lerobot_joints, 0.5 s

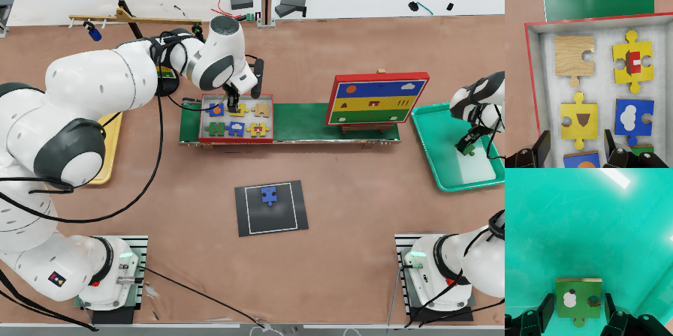R joints 31 25 -49 -143 18 151 -66, 387 -719 19, -17 -11 -98, 56 -83 0, 60. L joints -34 28 -5 -101 4 129 55, 513 112 135, 0 0 -100, -100 10 0, 62. Camera -39 29 1042, 32 3 -95, -1 -100 -3
{"right_j1.pos": 31.0, "right_j2.pos": 25.0, "right_j3.pos": -48.9, "right_j4.pos": -142.7, "right_j5.pos": 17.9, "right_j6.pos": 150.9, "right_j7.pos": -65.9, "right_grip.pos": 68, "left_j1.pos": -34.1, "left_j2.pos": 28.1, "left_j3.pos": -5.3, "left_j4.pos": -101.0, "left_j5.pos": 3.5, "left_j6.pos": 129.1, "left_j7.pos": 54.6, "left_grip.pos": 70}

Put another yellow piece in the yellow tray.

{"right_j1.pos": 31.0, "right_j2.pos": 24.5, "right_j3.pos": -48.9, "right_j4.pos": -143.0, "right_j5.pos": 17.8, "right_j6.pos": 150.9, "right_j7.pos": -65.9, "right_grip.pos": 68, "left_j1.pos": -34.1, "left_j2.pos": 28.1, "left_j3.pos": -5.3, "left_j4.pos": -101.0, "left_j5.pos": 3.5, "left_j6.pos": 129.1, "left_j7.pos": 54.6, "left_grip.pos": 69}
